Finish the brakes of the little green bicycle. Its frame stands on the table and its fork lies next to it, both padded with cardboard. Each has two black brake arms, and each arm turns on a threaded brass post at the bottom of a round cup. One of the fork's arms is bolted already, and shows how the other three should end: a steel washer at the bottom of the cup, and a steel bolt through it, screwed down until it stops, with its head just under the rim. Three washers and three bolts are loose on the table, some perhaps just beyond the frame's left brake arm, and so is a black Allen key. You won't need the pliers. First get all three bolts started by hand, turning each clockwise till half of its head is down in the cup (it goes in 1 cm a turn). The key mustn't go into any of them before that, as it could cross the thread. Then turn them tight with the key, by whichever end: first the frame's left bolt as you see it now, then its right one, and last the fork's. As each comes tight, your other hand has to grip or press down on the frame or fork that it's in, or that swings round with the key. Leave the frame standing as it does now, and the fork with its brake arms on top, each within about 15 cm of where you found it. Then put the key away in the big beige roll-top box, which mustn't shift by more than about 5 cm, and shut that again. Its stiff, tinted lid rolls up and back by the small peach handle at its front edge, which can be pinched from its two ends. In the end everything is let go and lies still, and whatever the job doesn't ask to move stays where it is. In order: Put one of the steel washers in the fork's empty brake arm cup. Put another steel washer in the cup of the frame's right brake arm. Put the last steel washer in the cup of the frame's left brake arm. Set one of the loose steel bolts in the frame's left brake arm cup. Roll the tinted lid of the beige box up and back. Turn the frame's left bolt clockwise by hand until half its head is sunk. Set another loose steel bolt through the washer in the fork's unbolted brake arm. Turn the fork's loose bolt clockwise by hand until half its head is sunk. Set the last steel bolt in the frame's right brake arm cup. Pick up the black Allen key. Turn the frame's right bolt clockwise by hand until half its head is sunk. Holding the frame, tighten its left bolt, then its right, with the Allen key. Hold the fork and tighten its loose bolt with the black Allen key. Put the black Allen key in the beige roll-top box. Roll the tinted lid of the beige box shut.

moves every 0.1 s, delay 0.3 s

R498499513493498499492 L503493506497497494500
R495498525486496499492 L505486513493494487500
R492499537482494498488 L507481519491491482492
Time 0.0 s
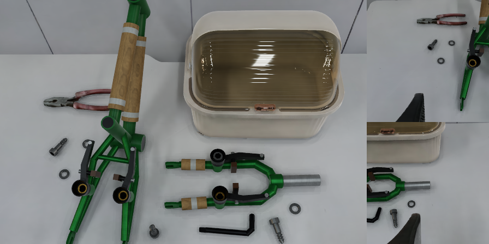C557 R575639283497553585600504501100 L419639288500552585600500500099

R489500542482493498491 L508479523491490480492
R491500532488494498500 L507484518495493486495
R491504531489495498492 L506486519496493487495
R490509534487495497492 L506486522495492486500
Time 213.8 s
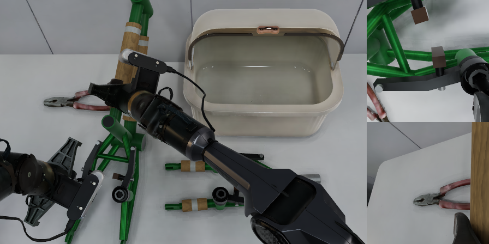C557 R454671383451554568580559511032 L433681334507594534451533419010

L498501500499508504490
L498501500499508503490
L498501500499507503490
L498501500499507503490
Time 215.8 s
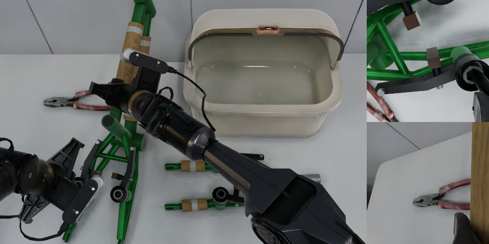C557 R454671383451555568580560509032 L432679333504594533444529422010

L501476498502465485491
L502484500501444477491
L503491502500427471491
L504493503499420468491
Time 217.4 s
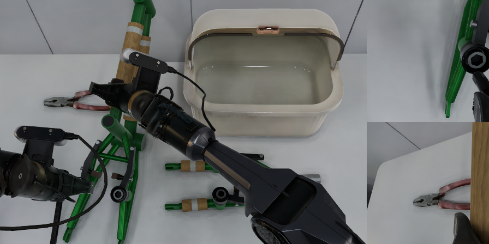C557 R454671383451555568580560510032 L432674329503595530600500490010

L508498497503482491491
L508498496502482491491
L508498496502482491491
L507497499503484492491
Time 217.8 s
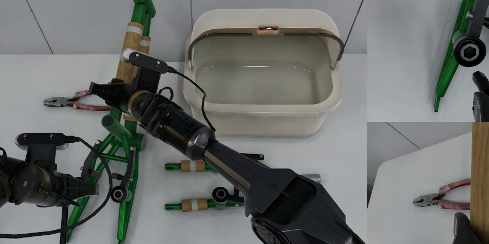C557 R454671383451555568580560510032 L434675327504595530600497498010

L505496501503485492491
L504495502503487493491
L504495503503487493491
L504495503503487493491
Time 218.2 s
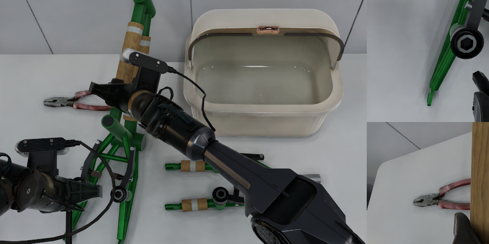C557 R454671383451555568580560510032 L436676325504595530600495503010

L503495503503487493491
L503496502502489494491
L502498501501491495491
L501499500500493496491
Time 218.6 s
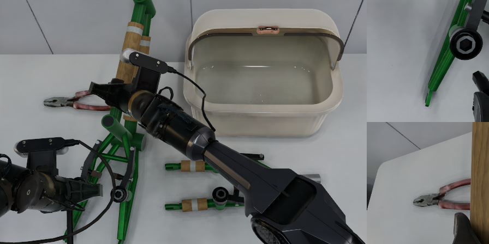C557 R454671383451555568580560510032 L436675325504595532600493506010

L501500500500495498491
hold
hold
hold
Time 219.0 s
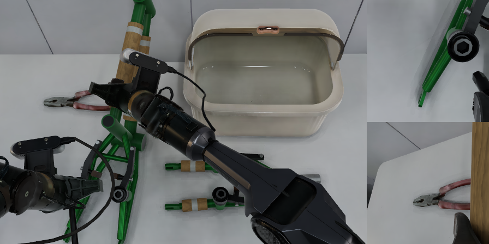C557 R454671383451555568580560510032 L437675325506594533599490513010

hold
L498504505500503501491
L496507509500505502491
L495509511500506503491
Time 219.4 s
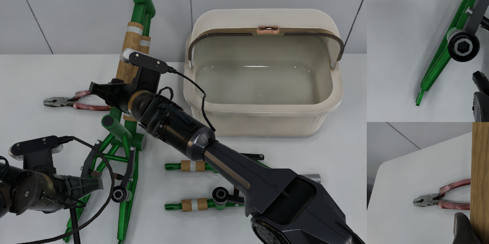C557 R454671383451555568580560510032 L437675325506594533598489515010

L496507509500504502491
L497505509500503501491
L497504510
L497504511500503500491
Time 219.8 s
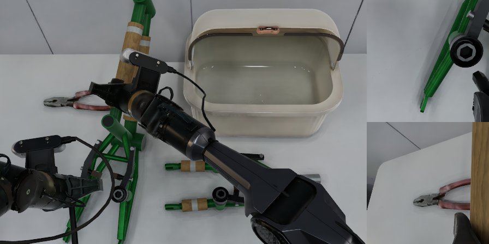C557 R454671383451555568580560510032 L436677327505594533599491509010

L497504512
L496504512501503500491
L497503510
L498501508
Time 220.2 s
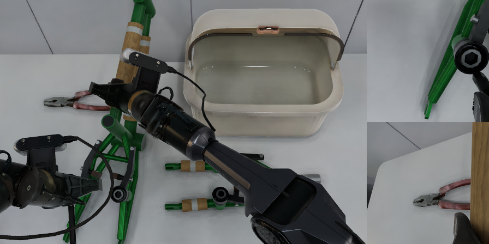C557 R454671383451555568580560510032 L435678328506594532599492507010

L499500506
L499500506
L499500506
L499499505
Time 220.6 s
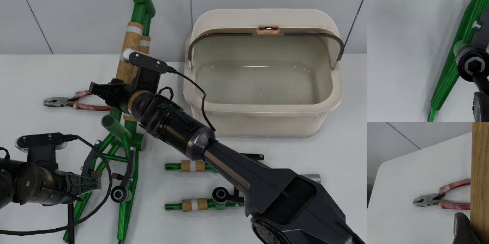C557 R454671383451555568580560510032 L434679330506594533600492504010

L500499504
L500500502
hold
hold
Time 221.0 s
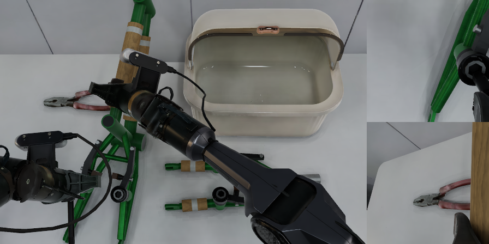C557 R454671383451554568580560510032 L434679331506594533600492504010

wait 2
L499501500
L499503500
L499503500
L499502500
L500505499
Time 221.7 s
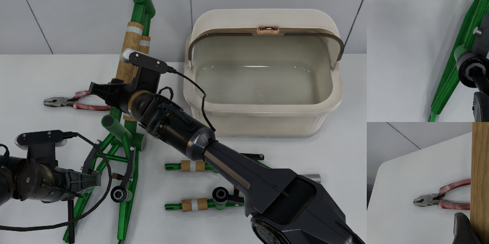C557 R454671383451554568580560510032 L434679331506594533600492504010

L500507500
L500507500
L500508500
L500508501
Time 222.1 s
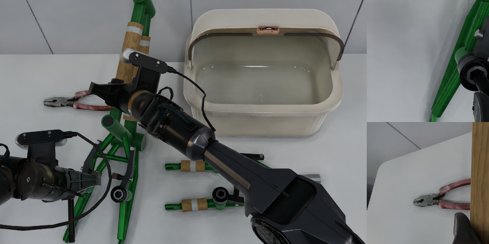C557 R454671383451554568580560510032 L434680332506594534600492504010

L500507500
L500505499
L500504499
L500505499
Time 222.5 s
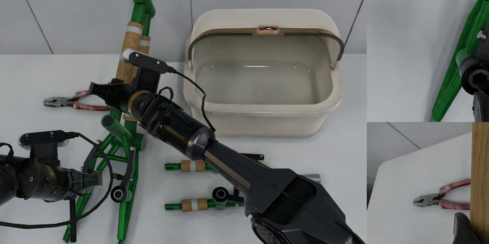C557 R454671383451554568580560510032 L434682333506594533600492504010

L500505499
L500504499
L500504499
L500505499
L500504499
L500504499
L500504499
L500504500500508503490
L500504501500516506490
L499503501501522508491
L499503501501524509490
L499503501501524509490
L499503501501526510490
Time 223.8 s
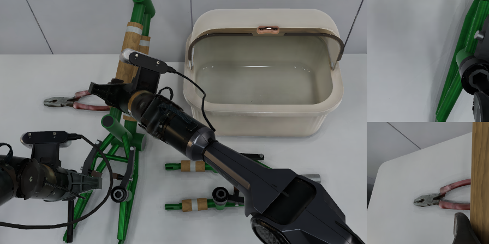C557 R454671383451554568580560510032 L434682333506594533600495495010

L499503502501529512490
L498503502502532513490
L500500500500500500490
L500500500500500500490
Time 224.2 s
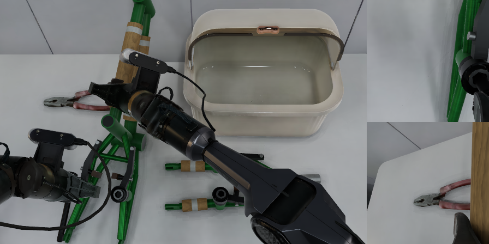C557 R454671383451554568580560510032 L434682333507594533597501475010

hold
hold
hold
L501501500500498500490
